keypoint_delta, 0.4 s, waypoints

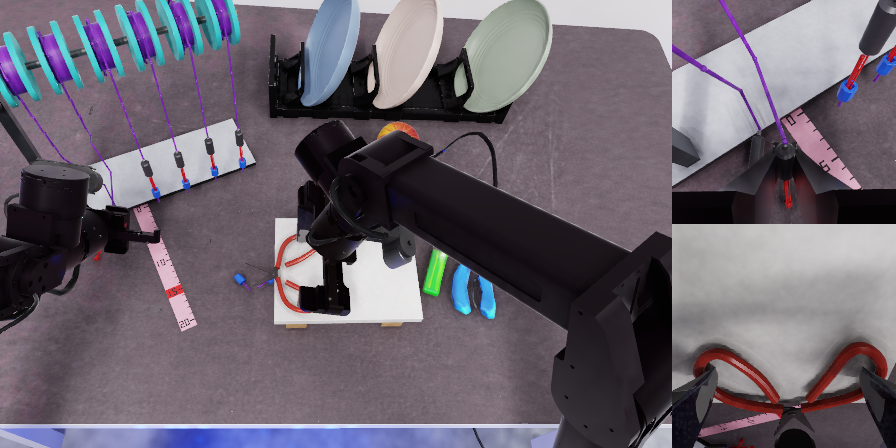R 6 628 298, -34 94 -2, 5 0 -100, 91. L -254 655 377, 7 72 69, 99 0 -10, 11. Camera 712, 7 86 50, 100 -8 0

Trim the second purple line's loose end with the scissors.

R499499501499499506499501497 L500499501520501497478501501
